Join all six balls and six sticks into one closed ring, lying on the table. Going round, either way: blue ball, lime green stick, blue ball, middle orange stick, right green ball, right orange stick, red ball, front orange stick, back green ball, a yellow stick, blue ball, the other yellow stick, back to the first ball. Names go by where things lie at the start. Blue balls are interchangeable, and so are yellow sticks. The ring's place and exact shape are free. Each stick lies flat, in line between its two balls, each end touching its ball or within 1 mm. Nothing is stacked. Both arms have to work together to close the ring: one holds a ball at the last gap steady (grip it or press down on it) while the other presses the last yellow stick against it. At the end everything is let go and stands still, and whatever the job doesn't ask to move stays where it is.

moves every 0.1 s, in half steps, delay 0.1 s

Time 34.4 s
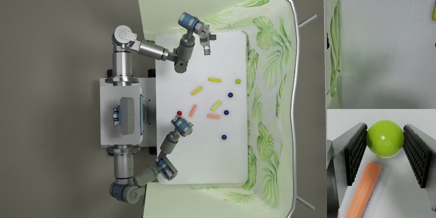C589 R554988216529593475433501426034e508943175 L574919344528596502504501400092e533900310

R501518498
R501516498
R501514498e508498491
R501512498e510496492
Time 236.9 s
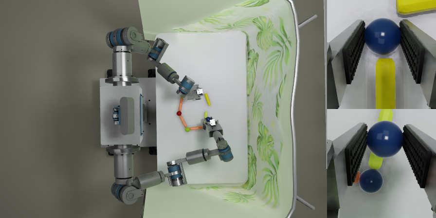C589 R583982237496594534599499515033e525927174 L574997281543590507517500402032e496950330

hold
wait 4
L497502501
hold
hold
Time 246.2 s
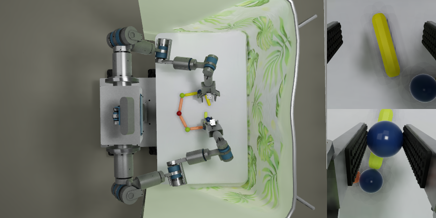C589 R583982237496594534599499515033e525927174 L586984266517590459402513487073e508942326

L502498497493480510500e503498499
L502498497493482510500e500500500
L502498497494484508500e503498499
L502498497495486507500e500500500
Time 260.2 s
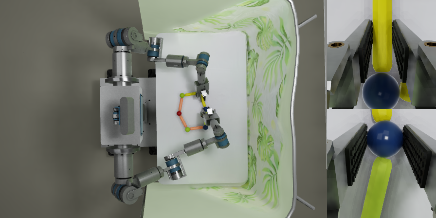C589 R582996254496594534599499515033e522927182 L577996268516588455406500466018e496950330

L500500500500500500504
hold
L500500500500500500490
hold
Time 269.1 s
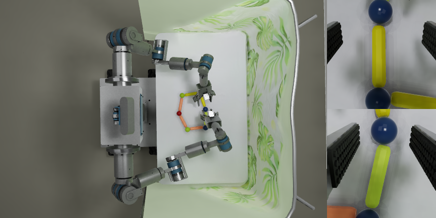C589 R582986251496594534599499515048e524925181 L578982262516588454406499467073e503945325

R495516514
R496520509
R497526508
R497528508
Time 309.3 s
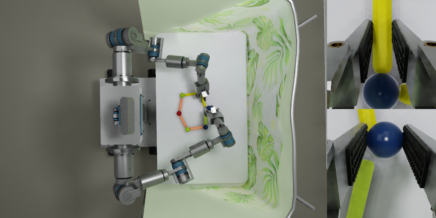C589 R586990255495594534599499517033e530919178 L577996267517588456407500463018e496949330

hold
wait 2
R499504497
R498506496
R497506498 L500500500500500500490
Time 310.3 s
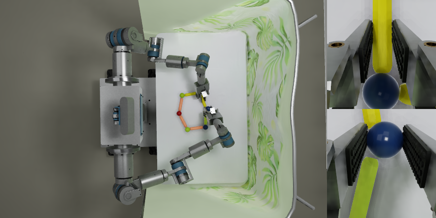C589 R585992254495594534599500517033e530920177 L577996267517588456407500463018e496949330

R497504498e493504510
R498504499e492504511
R497504501
R499504502
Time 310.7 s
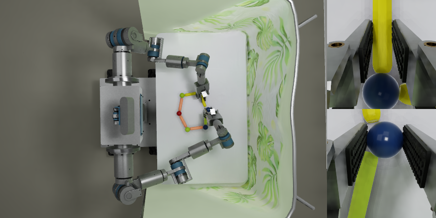C589 R585993253495594534599499516033e529921177 L577996267517588456407500463018e496949330

R500506500
R500506500
R500504500
R500504500 L500500500500500500490
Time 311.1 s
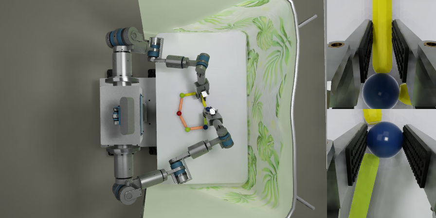C589 R585993253495594534599499517033e528922178 L577996267517588456407500463018e496949330

R500506500 L500500500500500500504
hold
hold
hold
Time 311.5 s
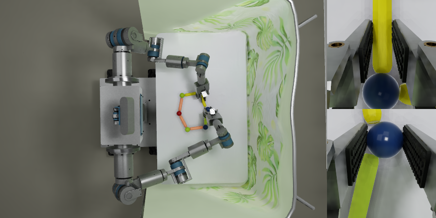C589 R585994254495594534599499516033e528922178 L577996267517588456407500463018e496949330

L500500500500500500490
R499500502 L500500500500500500504
R498502503
R496502502
R498502503
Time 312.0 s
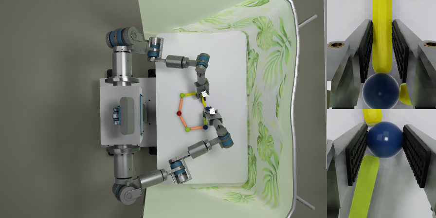C589 R585994254495594534599499517033e528922178 L577996267517588456407500463018e496949330

R498504503
hold
R500504500
R500504500 L500500500500500500490
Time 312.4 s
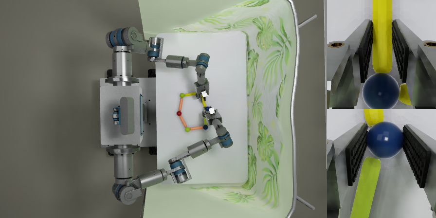C589 R585995254495594534599499517033e528922178 L577996267517588456407500463018e496949330

L500500500500500500504
hold
hold
L500500500500500500490
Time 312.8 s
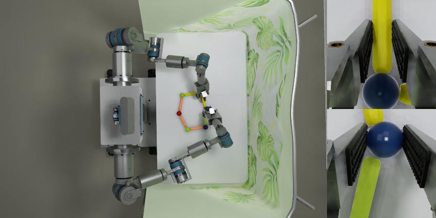C589 R585995254495594534599499517033e528922178 L577996267517588456407500463018e496949330

R499500497
R501502496 L500500500500500500504
hold
R502502497
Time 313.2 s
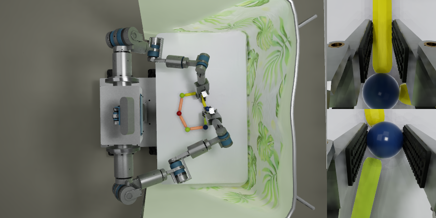C589 R584995254495594534599500517033e528922178 L577996267517588456407500463018e496949330

R502502497 L500500500500500500490
R499502497
L500500500500500500504
hold
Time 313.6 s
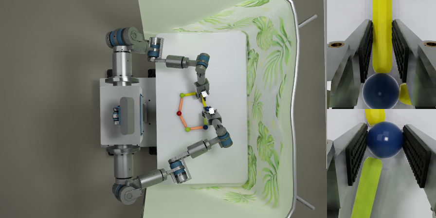C589 R584996254494594534599500517033e528923178 L577996267517588456407500463018e496949330

hold
L500500500500500500490
R500502500
L500500500500500500504
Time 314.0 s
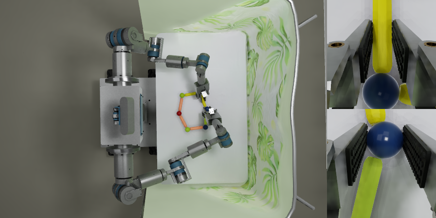C589 R584996254494594534599500517033e528923178 L577996267517588456407500463018e496949330

R498502499
hold
L500500500500500500490
hold
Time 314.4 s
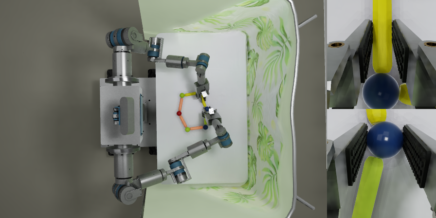C589 R584996254494594534599500517033e527923178 L577996267517588456407500463018e496949330

L500500500500500500504
hold
R499502502
R497504501 L500500500500500500490
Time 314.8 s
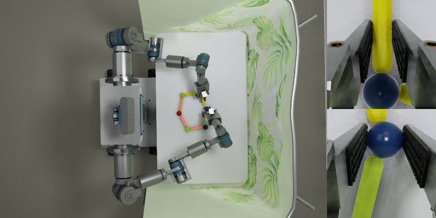C589 R584996254494594534599500517033e527923178 L577996267517588456407500463018e496949330

hold
L500500500500500500504
hold
hold
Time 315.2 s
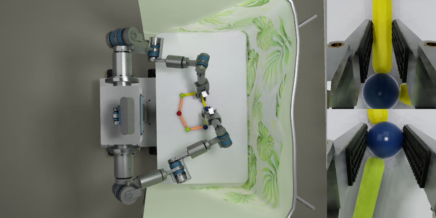C589 R584996254494594534599500517033e527923178 L577996267517588456407500463018e496949330

L500500500500500500490
hold
L500500500500500500504
hold
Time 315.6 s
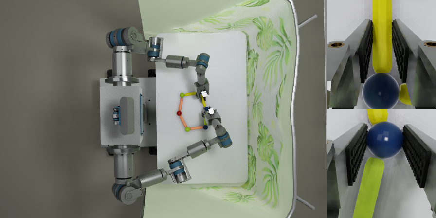C589 R584996254494594534599500517033e527923178 L577996267517588456407500463018e496949330

hold
L500500500500500500490
R498500499
R497498498498498499490 L500500500500500500504
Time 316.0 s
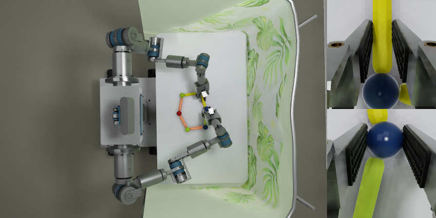C589 R584996254495594535599499517033e527923178 L577996267517588456407500463018e496949330

hold
hold
L500500500500500500490
hold
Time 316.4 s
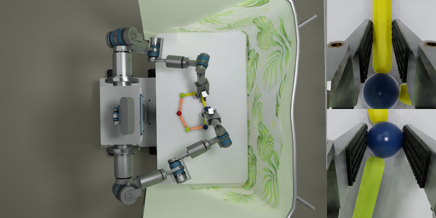C589 R584996254495594534598499518033e527923177 L577996267517588456407500463018e496949330

L500500500500500500504
hold
L501498498
L502498497498500499490
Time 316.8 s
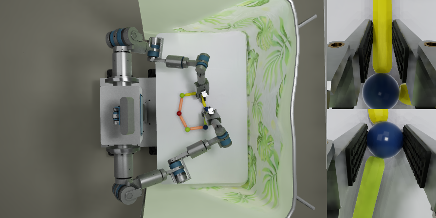C589 R584996254495594534598499518033e527923177 L577996267517588456407500463018e496950330

hold
L500500500500500500504
hold
hold
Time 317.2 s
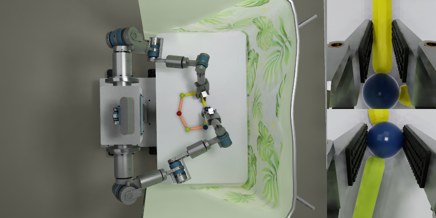C589 R584996254495594534598499518033e527923177 L578996267517588456407500463018e496950330

L500500500500500500490
hold
L500500500500500500519
L500500500500500500519
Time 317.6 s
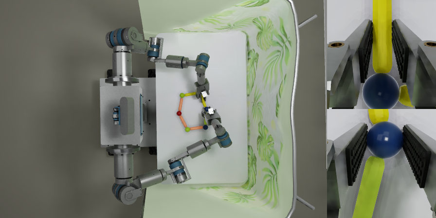C589 R584996254495594534598499518033e527923177 L578996267517588456407500463020e496950330

L500500500500500500515
hold
hold
hold
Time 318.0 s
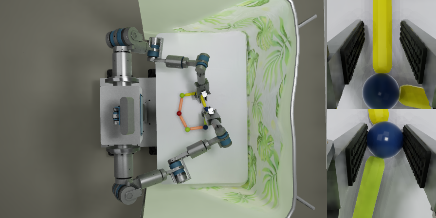C589 R584996254495594534598499518033e527923177 L578996267517588456407500463034e496950330

hold
R502500501500500500522
R500500500500500500522
R500500500500500500517
hold
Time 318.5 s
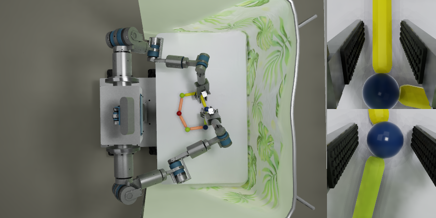C589 R584996254495594534598499518052e527923177 L578996267517588456407500463034e496950330

hold
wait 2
R500476500 L500476500
R500452500 L500452500
R505436479500500500523 L506434477501500498540
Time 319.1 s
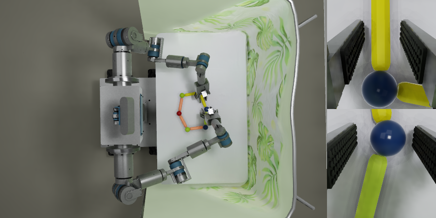C589 R583994253495594533598499518052e528923177 L577994267517588456407500463034e497949329

R508428457500500500523 L509426455501500498540
R507456469500502500516 L506454470498500499528
R503488492 L503486492500500500510
hold
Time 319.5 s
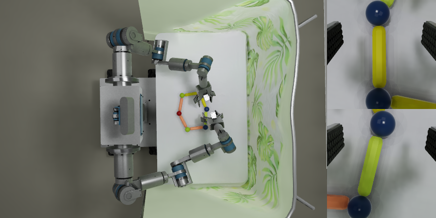C589 R585982248495594533599499517074e530921174 L578982262518588456407500463073e503945325

hold
hold
hold
R503496495e502498501
R509488484497496498500e501496506
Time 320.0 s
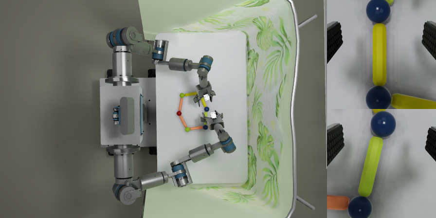C589 R585982247495594533599499517074e530920174 L579982262518588456407500463073e503945325

R516478470492494494500e500494510
R519468455489496492500e499494512
R522462440489498492500e498494513
R524458431487498494500e499490516
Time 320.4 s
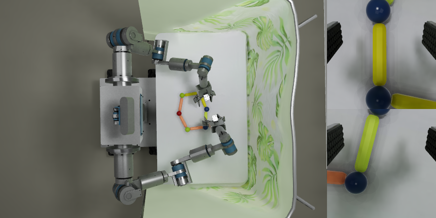C589 R589976238499597526598495520074e530919176 L579982262518588456407500463073e503945325

R516458424485500497500e500488517
R509460424488504499500e500488514
R503466426489506502500e498490513
R497474434491506503500e499490512
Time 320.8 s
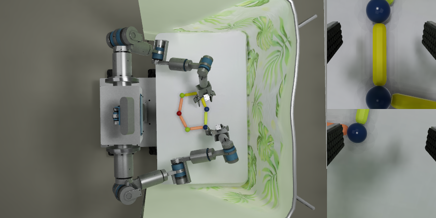C589 R591969222500599516598497519074e530917179 L579982262518588456407500463073e503945325

R494480449494504505500e500492507
R494488469e501494506
R497496491e499500502
hold
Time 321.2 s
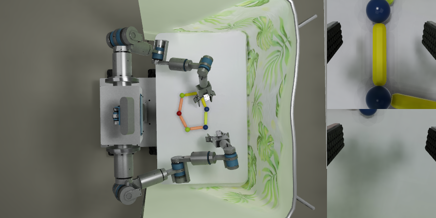C589 R590966215498599514598500518074e530916180 L579982262518588456407500463073e503945325

hold
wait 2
L487500498500504500500
L475498497
L471498497500506500500
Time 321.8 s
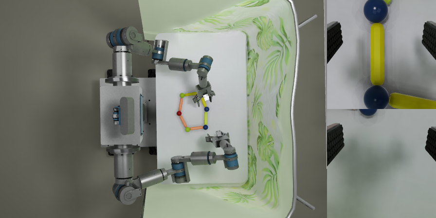C589 R590966215498599514598500518074e530916180 L577982261517588456407500464073e502945325

L471498497500508500500
L471498497500506500500
L472498498502506501500
L482500497
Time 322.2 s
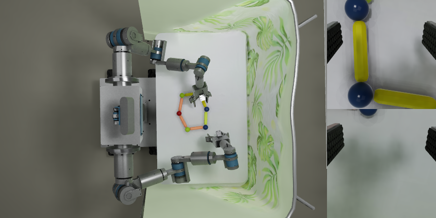C589 R590966215498599514598500518074e530916180 L570982261514588456405500468073e500947325

L482500497500504500500
L475498497500506500500
L471498497500506500500
L472498498501506498500
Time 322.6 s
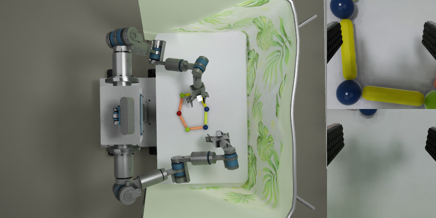C589 R590966215498599514598500518074e530916180 L566981260513589455404500472073e498948325

L471498497502506501500
L471498497502506501500e496504509
L481498499e498504510
L483500500500504500500
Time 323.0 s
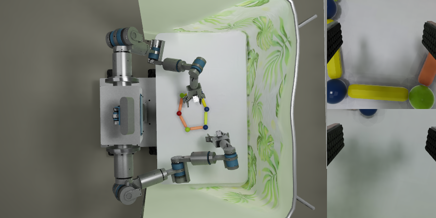C589 R590966215498599514598500518074e530916180 L560981260511589456403500476073e497949326

L475498497500506500500
L471498497500506500500
L472498498500506500500
L475500497502506501500
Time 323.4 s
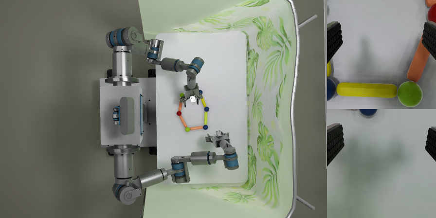C589 R590966215498599514598500518074e530916180 L555980259509589455402500479074e495950327

L477500498502506501500
L480498498
L482498497500504500500
L482500497
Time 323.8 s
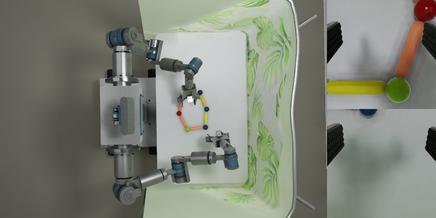C589 R590966215498599514598500518074e530916180 L551980259508589456402500482074e494950327

L484500499500504500500
L486500500
L487498498500504500500
L487500498
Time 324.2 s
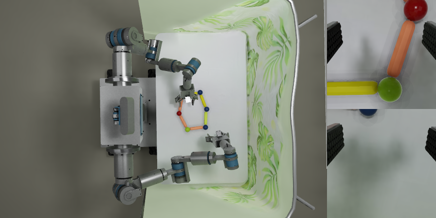C589 R590966215498599514598500518074e530916180 L548980258507589456401500485074e493951327

L490500498
L491500499500502500500
L493498500
L493500500
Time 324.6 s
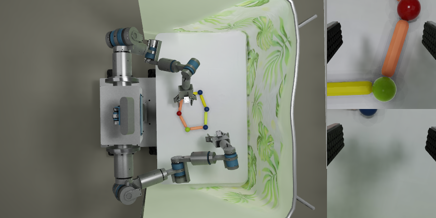C589 R590966215498599514598500518074e530916180 L546980258506589456401500486074e492951327

L493500500502502501500
L493500500
L494500498
L494500498
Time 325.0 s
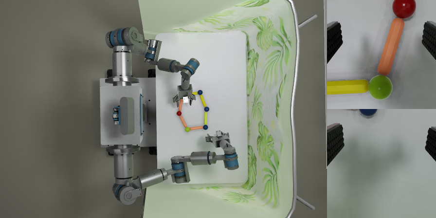C589 R590966215498599514598500518074e530916180 L545980259505590456401500487074e492951327

L496498499500502500500
L496500499
L496500499
L496500499
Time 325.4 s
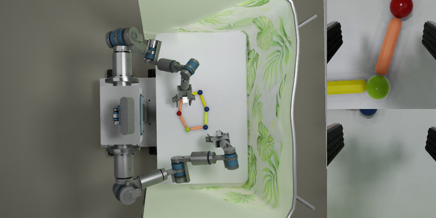C589 R590966215498599514598500518074e530916180 L544980258505590456401500488074e491951327

L494500498500502500500
L493500500
L494500501
L496500499
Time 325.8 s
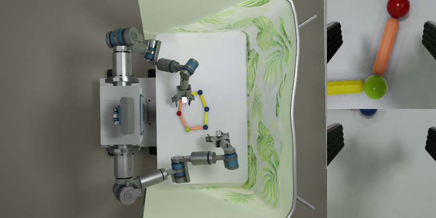C589 R590966215498599514598500518074e530916180 L543980258505590456401500488074e491951327

hold
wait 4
L505490521501502498500e508496503
L520464573504502498500e526488511
L531436624506500499500e548478519
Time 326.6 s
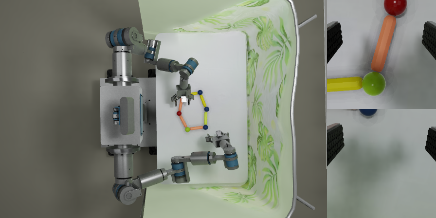C589 R590966215498599514598500518074e530916180 L543978262504590457401500490074e492951327

L524422644504498501500e559470524
L509426628e553470522
L501450583e536480515
L500480534e515490506
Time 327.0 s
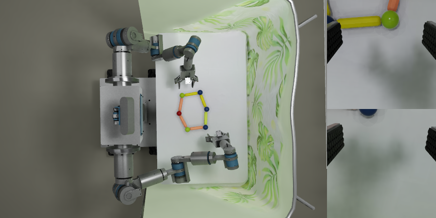C589 R590966215498599514598500518074e530916180 L546964288504591459401500490074e501946331

L500496507
hold
hold
hold
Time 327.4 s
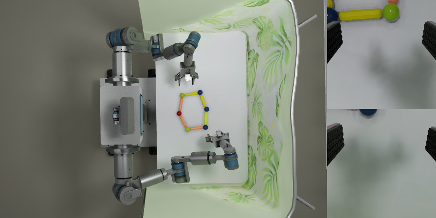C589 R590966215498599514598500518074e530916180 L546962290504591459401500489074e503945332

hold
hold
hold
hold
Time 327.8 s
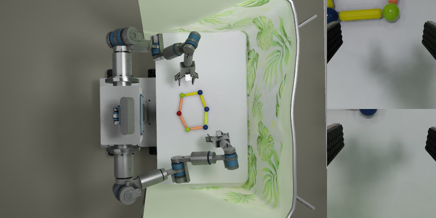C589 R590966215498599514598500518074e530916180 L546962290504591459401500489074e503945332

hold
hold
hold
hold
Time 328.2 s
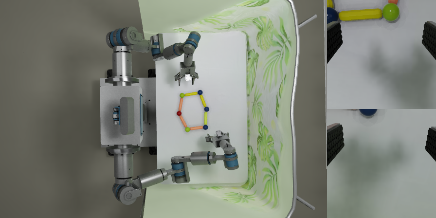C589 R590966215498599514598500518074e530916180 L546962290504591459401500489074e503945332

hold
hold
hold
hold
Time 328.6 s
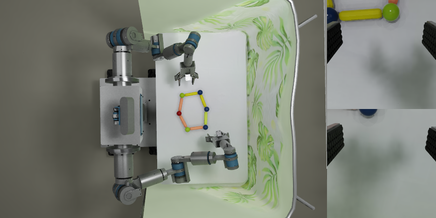C589 R590966215498599514598500518074e530916180 L546962290504591459401500489074e503945332

done
